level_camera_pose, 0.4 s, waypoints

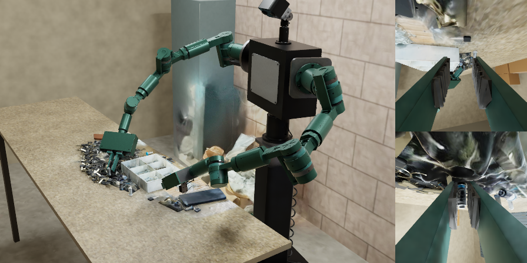R -375 823 1792, -20 68 -71, 96 1 -27, 11. L -112 768 1529, -59 58 57, -71 -2 -71, 25. Camera 862, 0 34 94, 100 0 0
R406706698480568429596501473011 L472692632441558557429498429025

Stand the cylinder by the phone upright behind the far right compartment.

R406707698480568429596500473006 L472692632441558557429498429026
